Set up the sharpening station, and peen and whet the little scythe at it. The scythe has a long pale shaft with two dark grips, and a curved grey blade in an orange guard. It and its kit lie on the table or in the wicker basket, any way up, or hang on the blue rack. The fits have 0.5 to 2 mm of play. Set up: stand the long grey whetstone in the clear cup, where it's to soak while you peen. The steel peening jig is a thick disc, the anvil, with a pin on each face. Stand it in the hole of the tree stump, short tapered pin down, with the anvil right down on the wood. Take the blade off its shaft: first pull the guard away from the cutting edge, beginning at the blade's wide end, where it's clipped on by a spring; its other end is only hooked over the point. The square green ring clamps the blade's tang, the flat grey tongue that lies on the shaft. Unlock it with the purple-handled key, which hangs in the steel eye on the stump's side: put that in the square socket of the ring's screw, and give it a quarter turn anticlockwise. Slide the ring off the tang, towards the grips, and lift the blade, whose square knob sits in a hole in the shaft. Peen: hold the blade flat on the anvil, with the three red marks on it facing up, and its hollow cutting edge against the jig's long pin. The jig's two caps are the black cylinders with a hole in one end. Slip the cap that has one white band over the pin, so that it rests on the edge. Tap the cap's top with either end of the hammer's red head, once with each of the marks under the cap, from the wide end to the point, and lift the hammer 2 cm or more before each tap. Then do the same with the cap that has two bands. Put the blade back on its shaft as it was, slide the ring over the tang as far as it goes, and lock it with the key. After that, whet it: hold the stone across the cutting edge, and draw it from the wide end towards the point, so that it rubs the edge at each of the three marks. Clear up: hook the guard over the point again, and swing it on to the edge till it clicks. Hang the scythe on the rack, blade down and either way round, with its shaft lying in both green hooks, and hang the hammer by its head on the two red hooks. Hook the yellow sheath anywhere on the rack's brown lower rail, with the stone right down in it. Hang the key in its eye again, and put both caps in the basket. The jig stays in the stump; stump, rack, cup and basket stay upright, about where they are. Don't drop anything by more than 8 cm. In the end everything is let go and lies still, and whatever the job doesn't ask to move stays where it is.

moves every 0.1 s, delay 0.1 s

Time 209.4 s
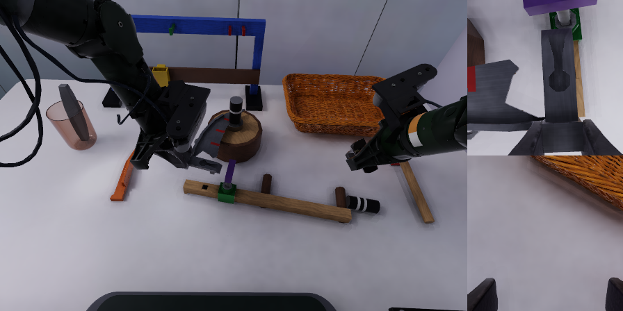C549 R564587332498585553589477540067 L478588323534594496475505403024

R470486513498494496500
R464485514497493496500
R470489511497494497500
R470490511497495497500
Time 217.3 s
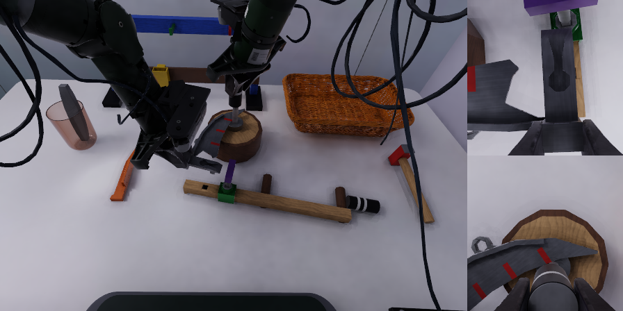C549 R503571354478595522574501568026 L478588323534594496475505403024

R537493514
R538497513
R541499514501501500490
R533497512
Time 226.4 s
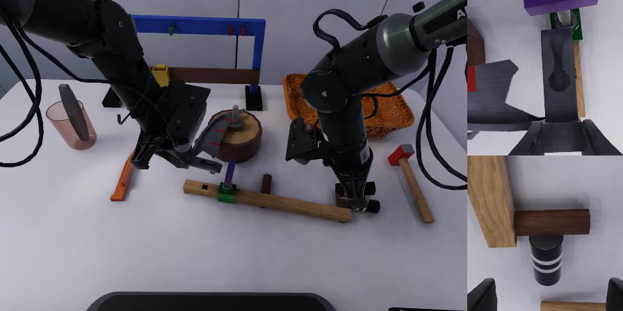C549 R559595313549587490521499598067 L478588323534594496475505403024

R504500496498499497500
R504500496498499497500
R503500497
R502501498
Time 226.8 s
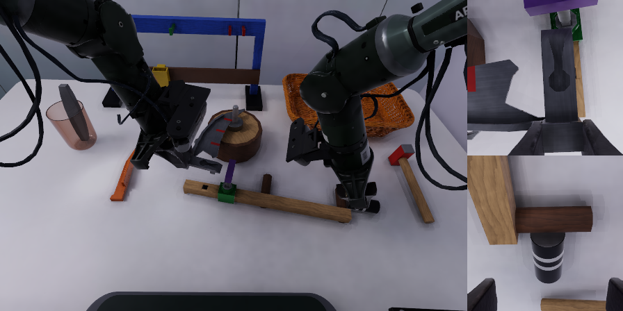C549 R560595313550586490521500598067 L478588323534594496475505403024

hold
hold
hold
hold
R505509499501500500480
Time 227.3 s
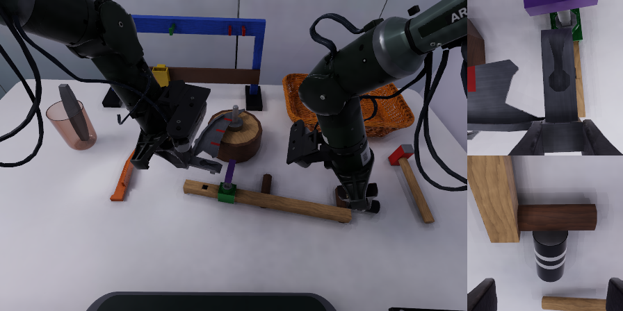C549 R560595313551585489520500598067 L478588323534594496475505403024

R510517498501500500480
R510520499501500501490
R508520502
R506517503
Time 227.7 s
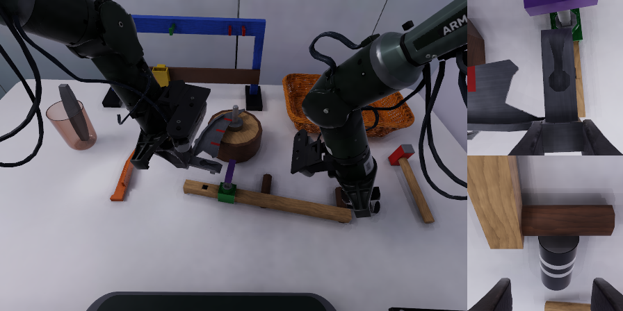C549 R563599311553584489520501598048 L478588323534594496475505403024

R505515503
R503511503
R502509503
R502509502
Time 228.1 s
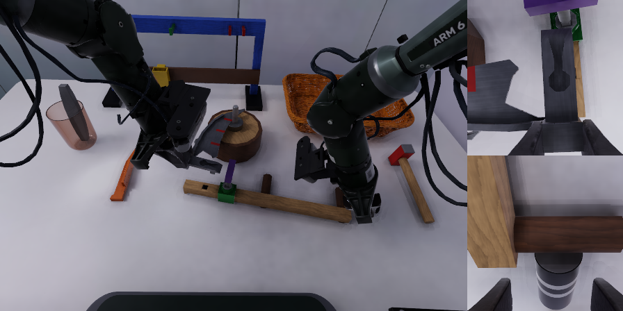C549 R565603311552584489520501598048 L478588323534594496475505403024

R503510502
R503510502
R503509502
R501506503
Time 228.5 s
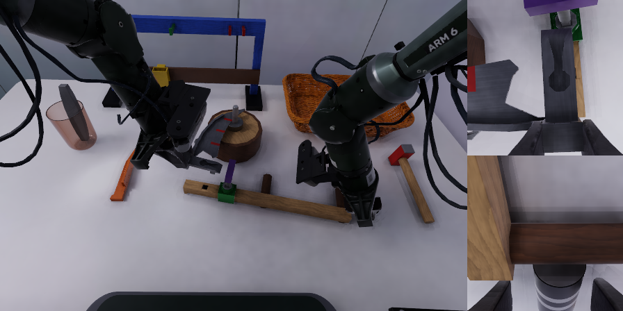C549 R566605310552585489520500598048 L478588323534594496475505403024

R500504503
R499502503
R498502503
R498502502
R499502502
R499502502
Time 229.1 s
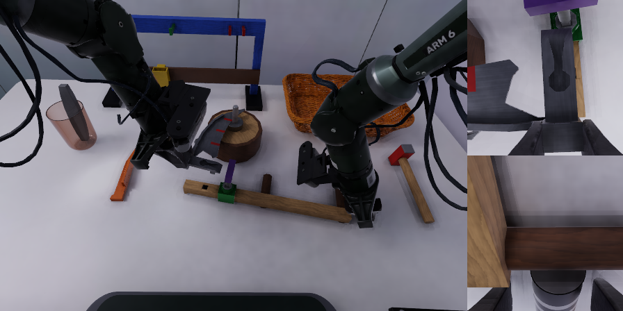C549 R567606311552585490519500598048 L478588323534594496475505403024

hold
hold
hold
hold
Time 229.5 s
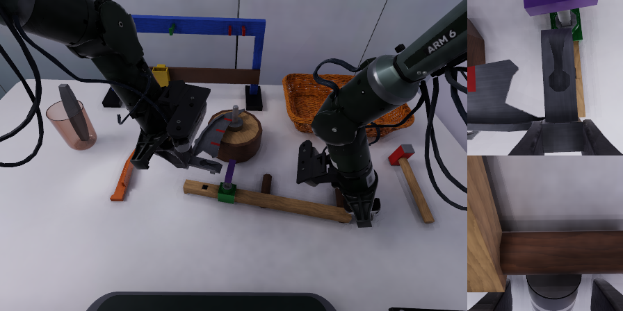C549 R566607311551585490520500598048 L478588323534594496475505403024

R500500500500500500460
R500500500500500500460
R500500500500500500466
R500500500500500500475
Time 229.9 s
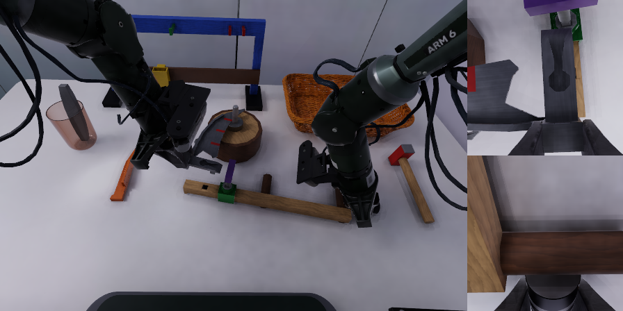C549 R566607311551586490520500598026 L478588323534594496475505403024

R500500500500500500475
R500500500500500500475
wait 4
R504496499
R507493499
R507481498
R505470500
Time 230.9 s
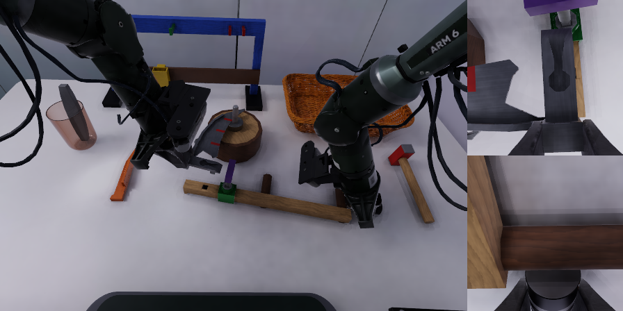C549 R568606311551585489521500598026 L478588323534594496475505403024

R501465503503498502490
R498467503506498503490
R491475508512498508490
R487482510516497511490
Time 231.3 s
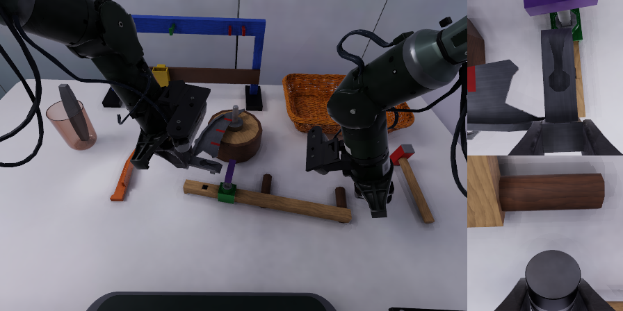C549 R568597312549587495519495598026 L478588323534594496475505403024

R483487514519496514490
R480488518521496515490
R478487521522496516490
R476486522521497518490
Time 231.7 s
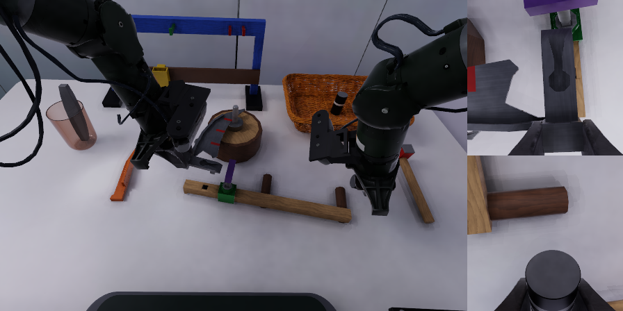C549 R564594315536592513518480596026 L478588323534594496475505403024

R475486522521498519490
R474485523520498520490
R475484523519499521490
R475482524519499521490
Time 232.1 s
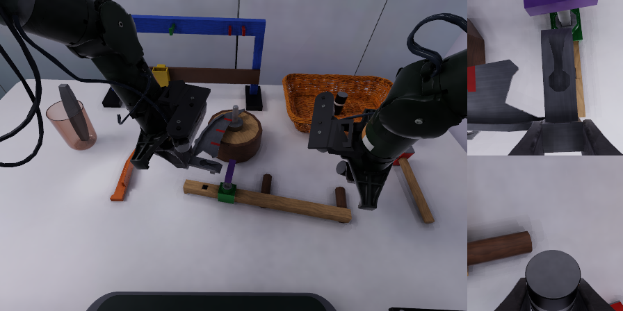C549 R557591321518593532522464591026 L478588323534594496475505403024

R473481525518500522490
R472480525517500523490
R471479526515500525490
R471478526514500525490
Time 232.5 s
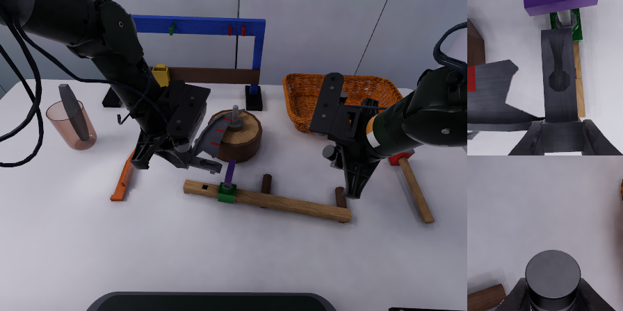C549 R550588328498588547532456584026 L478588323534594496475505403024

R471477526513499526490
R471477526512499526490
R470479524509499527490
R470480523507497527490
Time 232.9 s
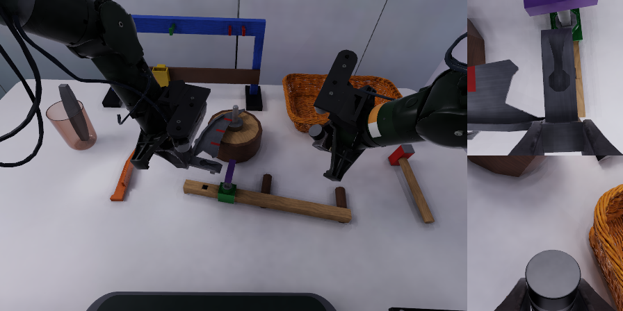C549 R542583335476578558545456578026 L478588323534594496475505403024

R470479524506496527490
R469476526506496527490
R469475526505495527490
R471474525504495527490
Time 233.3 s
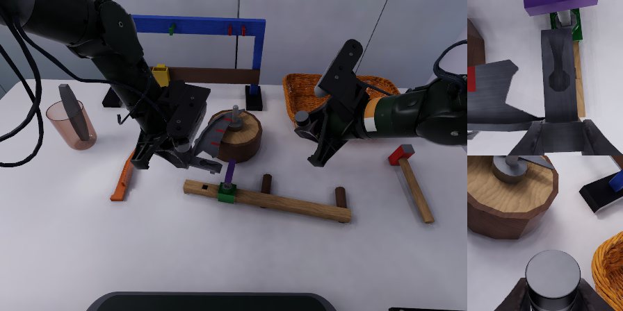C549 R533581341455566560554467577026 L478588323534594496475505403024

R479479519504496519490
R481480516504495518490
R483481516503495516490
R483481516503495517490
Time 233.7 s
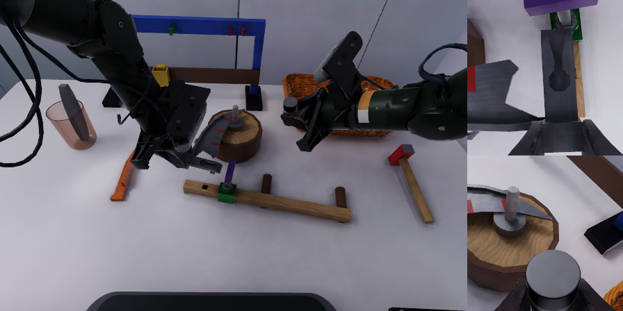C549 R527577346440555558557479579026 L478588323534594496475505403024

R487483513503496512490
R489484511503497511490
R490484511503497510490
R490484511503496510490
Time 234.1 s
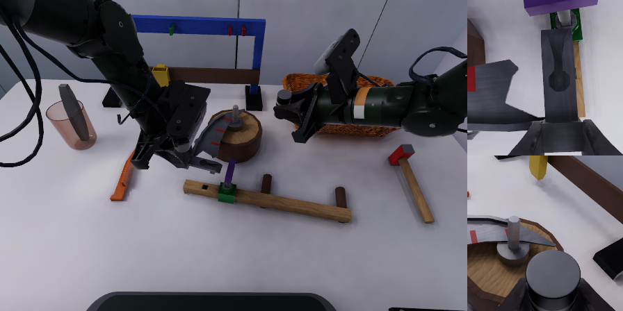C549 R523576349431547556557486581026 L478588323534594496475505403024

R490484511504496510490
R490484510504496510490
R490484510503496510490
R493485508503497507490
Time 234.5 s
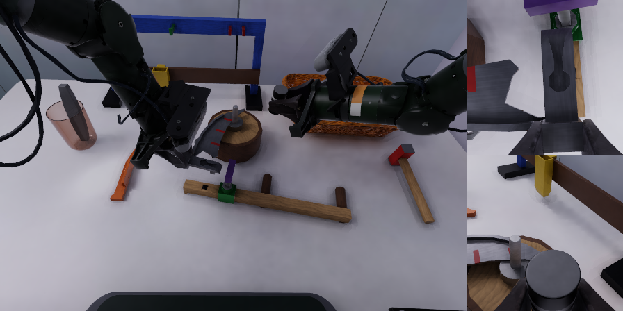C549 R520574351426541553555492583026 L478588323534594496475505403024

R495487507503499505490
R497489505504499503490
R497489505504499502490
R498489505504500502490
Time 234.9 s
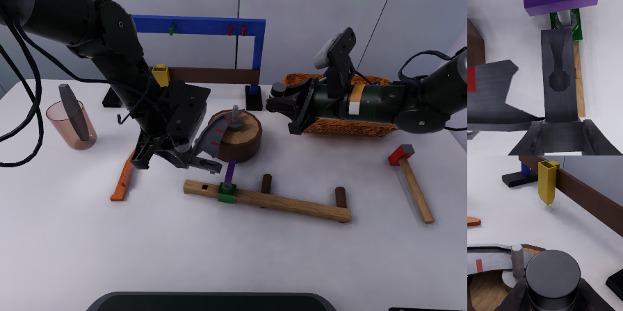C549 R519574351424538552554494584026 L478588323534594496475505403024

R498489505504500502490
R498490505504500502490
R498492504503500501490
R499495502
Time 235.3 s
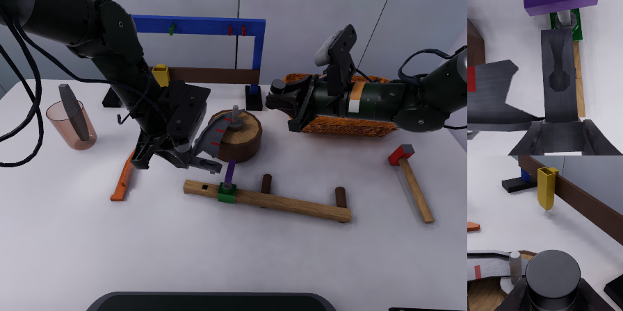C549 R519572352423536553554493584026 L478588323534594496475505403024

R500498501
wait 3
R488498500
R477498500500500501490
R471499500
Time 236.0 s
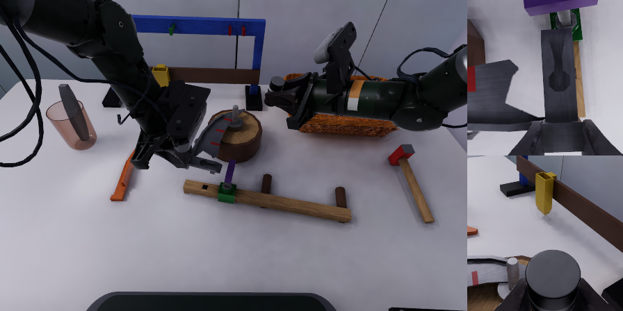C549 R517571353423535553554493584026 L478588323534594496475505403024

R473501500
R479503501
R488506501
R490507501
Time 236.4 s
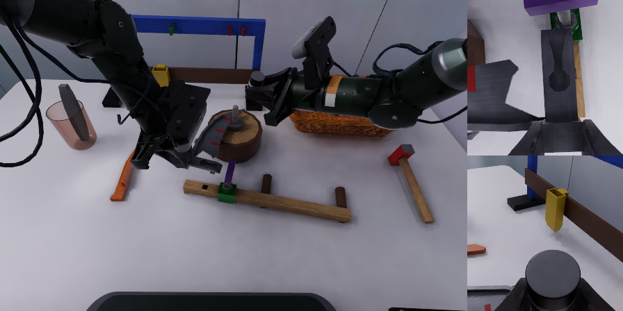C549 R508569353422533553554492584026 L478588323534594496475505403024

R491508501
R490508501
R491508500
R492508500498500499490
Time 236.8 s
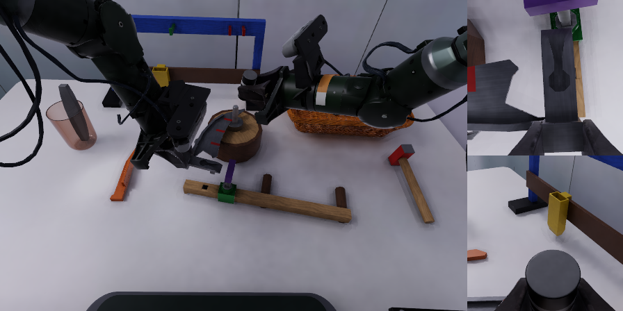C549 R505568353422533554554492584026 L478588323534594496475505403024

R492508500
R492508500
R494508500
R497509500
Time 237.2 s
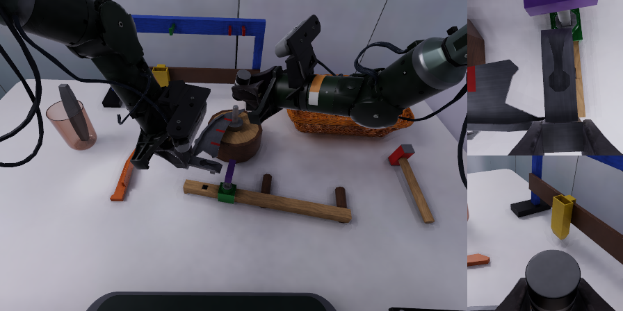C549 R502568353422532553554493584026 L478588323534594496475505403024

R500509500
R500509500
R500508500
R500508500
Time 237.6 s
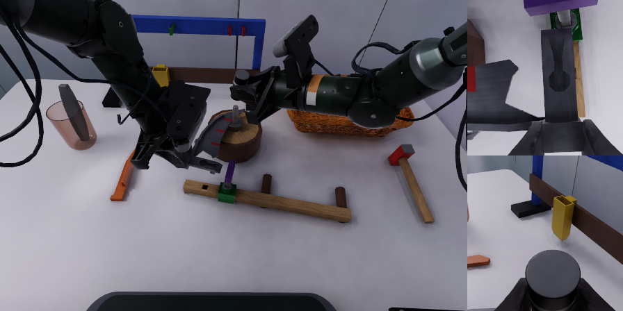C549 R502569353422532553554493584026 L478588323534594496475505403024

R500507500
R500504500
hold
hold
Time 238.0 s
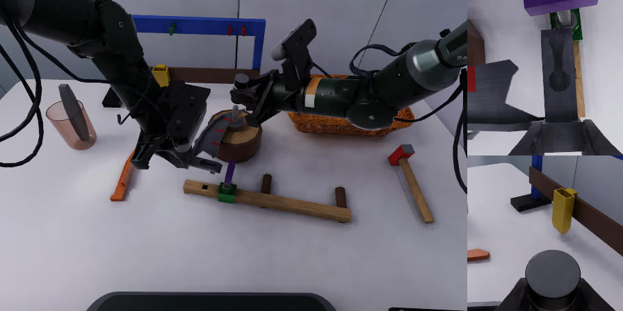C549 R502570353423534553554493584026 L478588323534594496475505403024

hold
R500505499
R500510499
R500511499
R499508499
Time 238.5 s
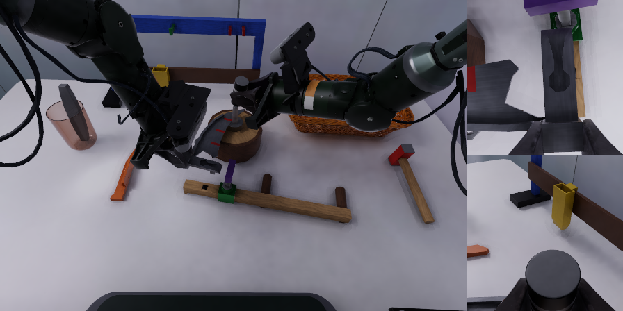C549 R502573354423536553554493584026 L478588323534594496475505403024

R499505499
R499504498
R499503498
R499503499500500501490
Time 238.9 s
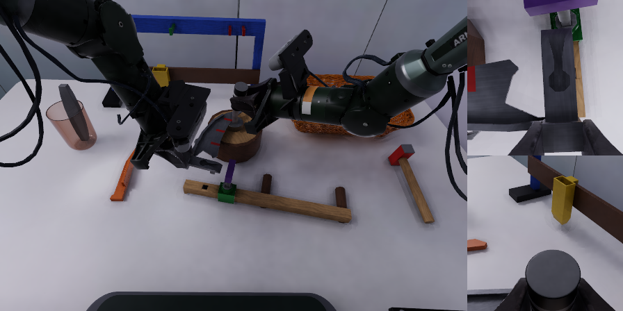C549 R502575354423536553554493584026 L478588323534594496475505403024

R499503499498500499490
R499503499496500498490
R499504500495500497490
R500503500494500496490
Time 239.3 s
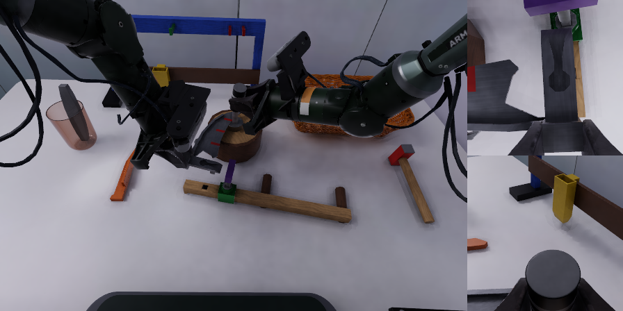C549 R502576354423537553554494584026 L478588323534594496475505403024

R500502500494500496490
R500500500494500496490
R500500500494500496490
R500499500495500496490
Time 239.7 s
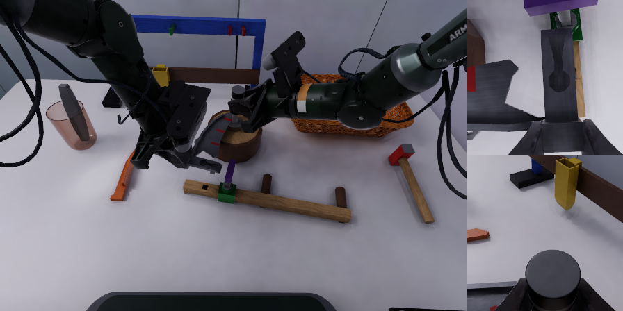C549 R501578354425544550554498584026 L478588323534594496475505403024

R500501500495500496490
R500503500495500496490
R500506500496499497490
R500507500
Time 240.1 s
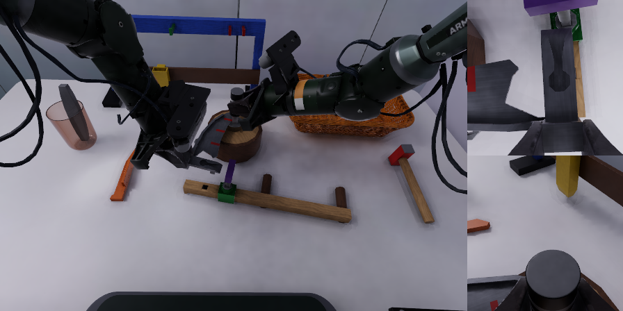C549 R501580354427550547555501584026 L478588323534594496475505403024

R500508500
R501510500
R501509500
R501509500
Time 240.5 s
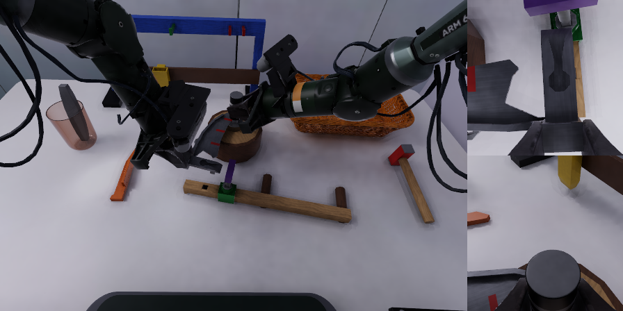C549 R501582354428552546554501584026 L478588323534594496475505403024

R500507499
R500504499
hold
hold
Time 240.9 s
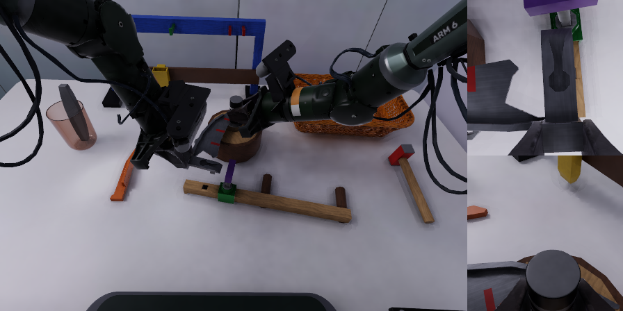C549 R501585355428552546554501584026 L478588323534594496475505403024

hold
hold
hold
hold
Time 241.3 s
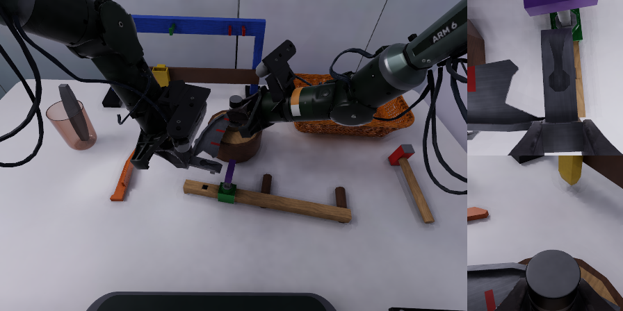C549 R501584355427552546554501584026 L478588323534594496475505403024

hold
hold
R500501499500500500520
R500501499500500500520
R500500500500500500516
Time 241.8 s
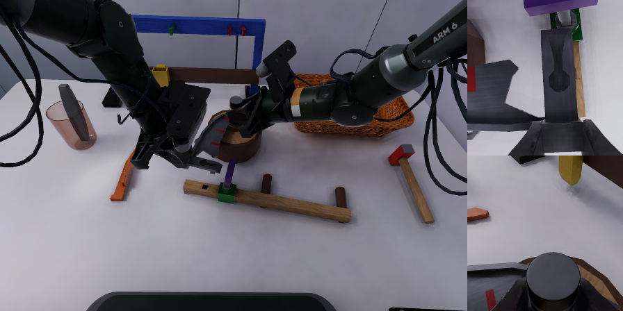C549 R501584354427551546554501584035 L478588323534594496475505403024

R501501500
hold
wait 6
R511492494
R521483488
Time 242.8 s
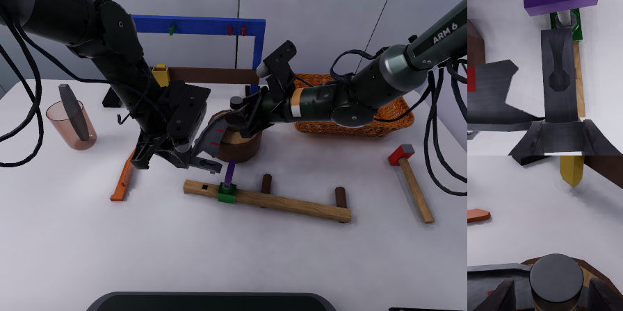C549 R501584354427551545554501584044 L478588323534594496475505403024

R520483489
R525485489499503499506
R531490487498507499506
R535492486497508498500
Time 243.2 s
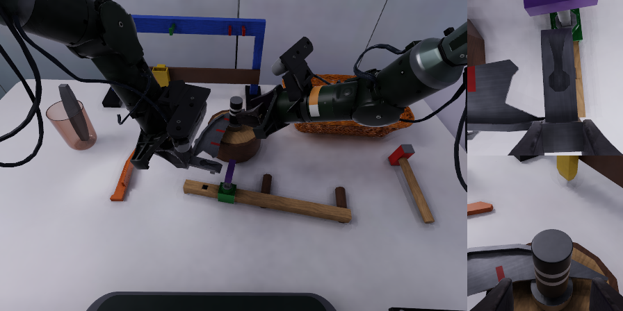C549 R508581350428552546555502583048 L478588323534594496475505403024

R539498488497511498500
R541502490496513497500
R543505489496514497500
R532503493497510498500
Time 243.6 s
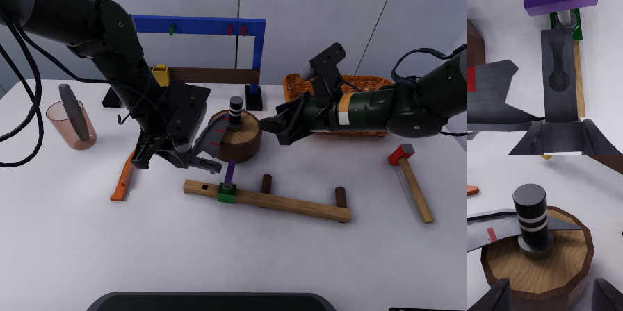C549 R521581345436556552565504576049 L478588323534594496475505403024

R532503494497510498500
R535503493497511497500
R541505490496514497500
R532503492497511497500
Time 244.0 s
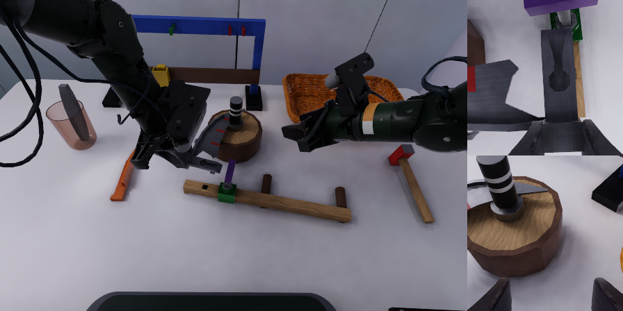C549 R532583341444561556574506567049 L478588323534594496475505403024

R532503492497511497500
R536503492497511497500
R542505490496513497500
R532504492497510498500
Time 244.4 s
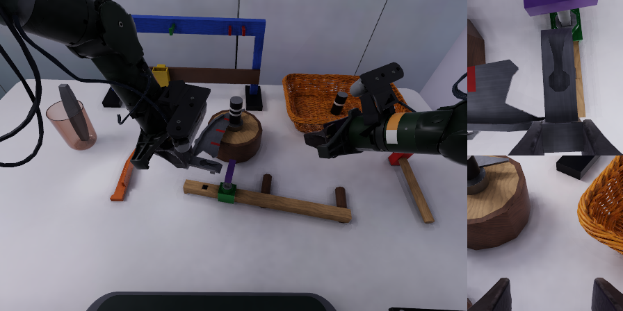C549 R543585338454565560582506556049 L478588323534594496475505403024

R531505491497510498500 L499500500
R534505489497511497500 L499499500498500500490
R541506488496513497500 L498498500
R531504491497509497500 L498498500498500501490
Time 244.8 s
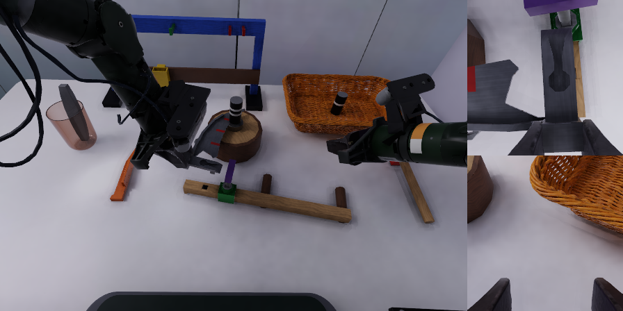C549 R555587335463568563589507545049 L478588323534594496475505403024

R531504490497509497500 L499498502
R534505489496511497500 L500498505
R541506487495513497500 L501498507
R531505490496510497500 L501499507
